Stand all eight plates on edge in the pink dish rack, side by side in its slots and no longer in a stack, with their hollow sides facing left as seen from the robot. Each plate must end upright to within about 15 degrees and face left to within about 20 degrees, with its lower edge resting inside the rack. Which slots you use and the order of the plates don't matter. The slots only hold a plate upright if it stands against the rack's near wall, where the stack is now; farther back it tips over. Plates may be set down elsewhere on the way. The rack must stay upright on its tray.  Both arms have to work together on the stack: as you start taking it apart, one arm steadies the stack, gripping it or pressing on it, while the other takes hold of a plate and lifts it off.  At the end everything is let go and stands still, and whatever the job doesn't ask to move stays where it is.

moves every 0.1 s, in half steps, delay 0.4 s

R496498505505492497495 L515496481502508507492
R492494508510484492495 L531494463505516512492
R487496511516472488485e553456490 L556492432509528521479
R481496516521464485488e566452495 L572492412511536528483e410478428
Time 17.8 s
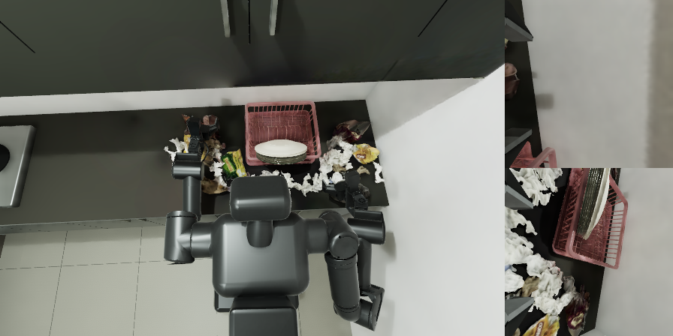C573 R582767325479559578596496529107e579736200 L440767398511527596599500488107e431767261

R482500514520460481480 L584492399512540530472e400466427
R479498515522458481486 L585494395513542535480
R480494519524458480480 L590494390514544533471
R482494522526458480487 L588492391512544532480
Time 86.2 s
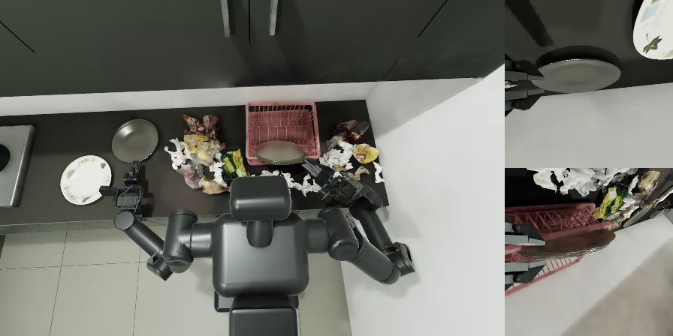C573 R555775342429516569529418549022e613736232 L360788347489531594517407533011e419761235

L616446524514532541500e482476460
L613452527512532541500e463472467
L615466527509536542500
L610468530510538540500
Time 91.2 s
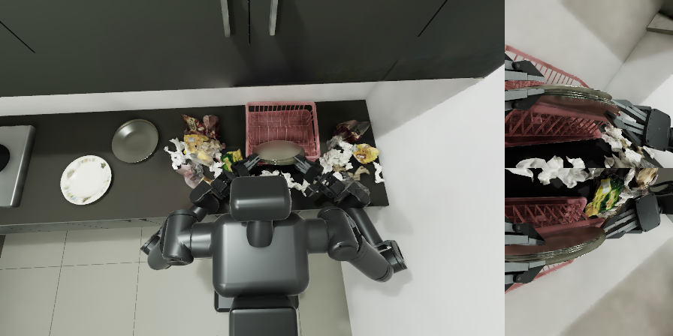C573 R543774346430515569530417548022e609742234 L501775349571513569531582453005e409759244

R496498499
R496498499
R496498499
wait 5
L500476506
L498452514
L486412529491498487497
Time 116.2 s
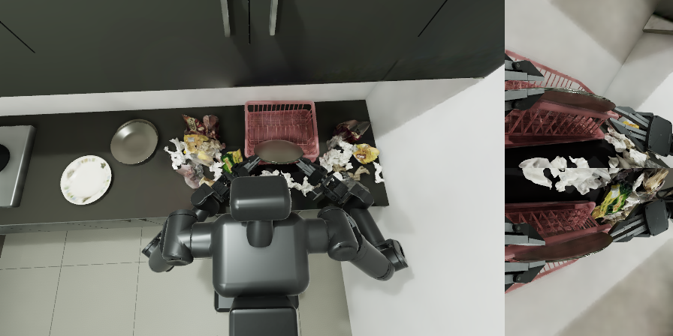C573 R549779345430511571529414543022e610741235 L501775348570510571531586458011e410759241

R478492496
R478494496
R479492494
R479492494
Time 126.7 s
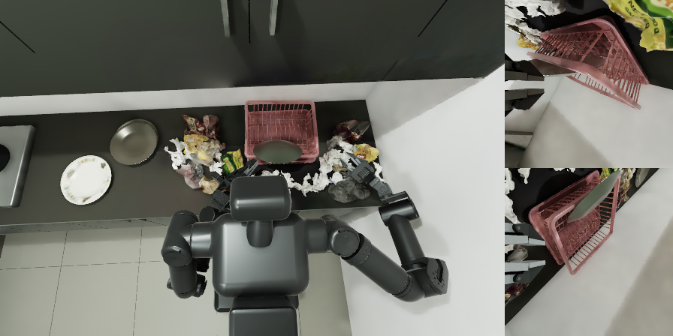C573 R594761344450535579564453561022e620714221 L501774340563512577473411536011e437758218

hold
hold
hold
hold
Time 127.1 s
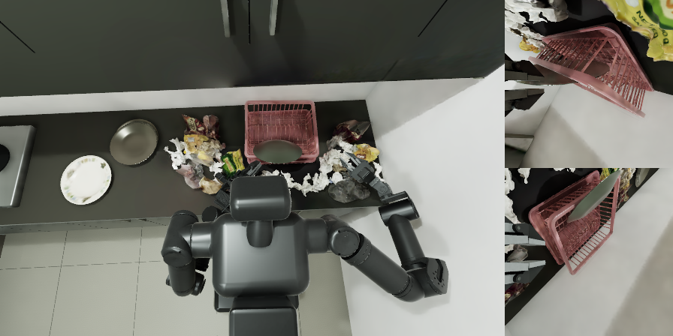C573 R594761344450535579564453561022e620714221 L502775340564512576473411537011e436759219

L508500510
L513502522
L516504525e479516538
L515504523e469514539
L518504517
L518502517
L509502513e485506523
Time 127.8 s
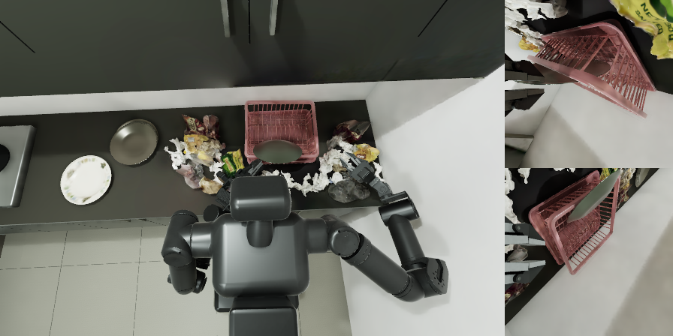C573 R594761344450535579564454561022e620714221 L504775343563512577472411537011e436760222

L505502505e479504515
L502502501502500501488
L500500500500500500488
L500504500500500500495
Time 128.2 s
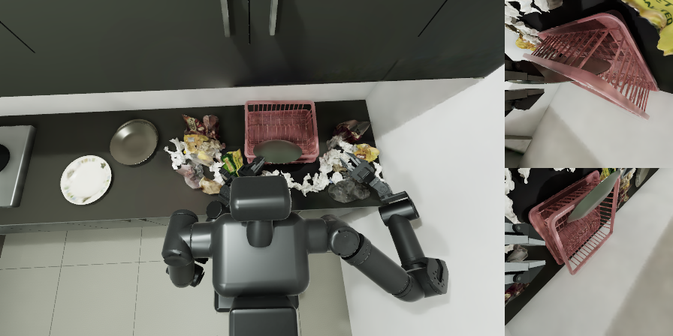C573 R594761344450535579564454561022e620714221 L507775346563512577472411537011e433762227

hold
hold
hold
hold
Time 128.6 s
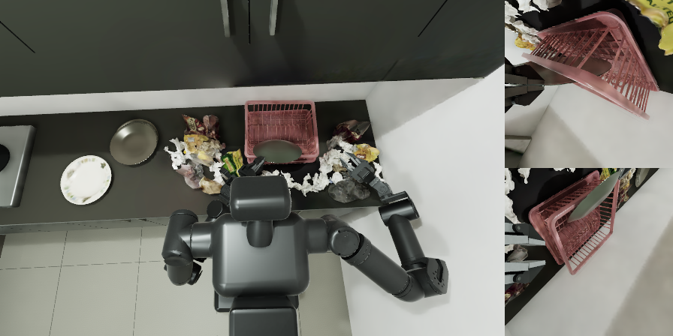C573 R594761344450535579564454561022e620714221 L507776346563512576473411537002e432763228

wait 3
L500476506
L499450512
L499408525502506507499e479508540
L502386532503510513499e469514566
L510364540510520524499
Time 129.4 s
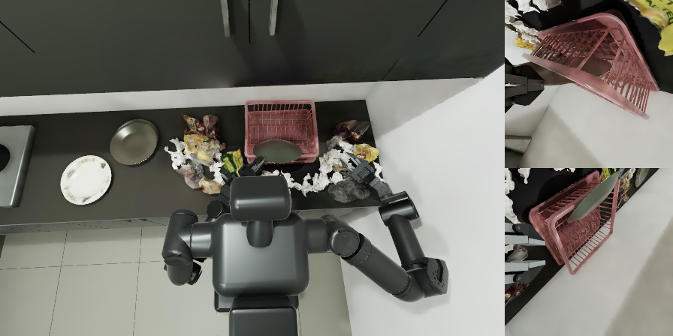C573 R594761344450535579564454561022e620714221 L507775347563512576473411537002e431763230

L519362543510528532499
L524380550512530539499
L529398554514530541499e478484685
L536420551511532542499e475460688
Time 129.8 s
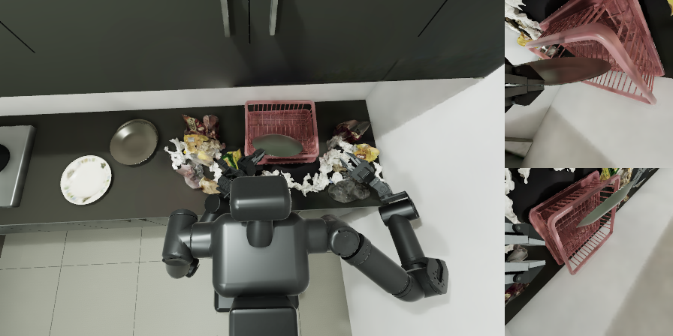C573 R594761344450535579564454561022e620714221 L508758351568521570486409540002e428764242

L534428551513532545499
L539436548513534543499
L543442547511534542499
L550456543511532544499e506390645
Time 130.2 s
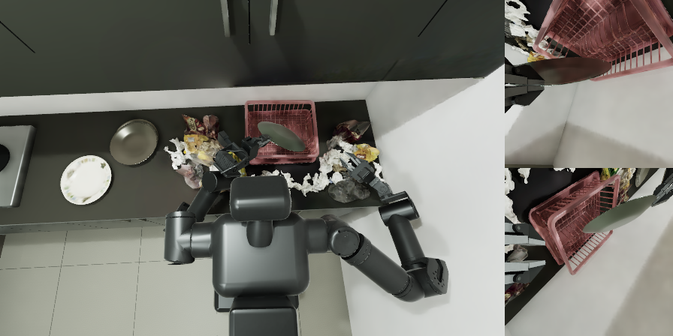C573 R594761344450535579564454561022e620714221 L514741360574539555522409536002e426762272

L558462539511532544499e511376632
L559480535512532547499
L566486533511532544499
L572498526507532543499e566374578
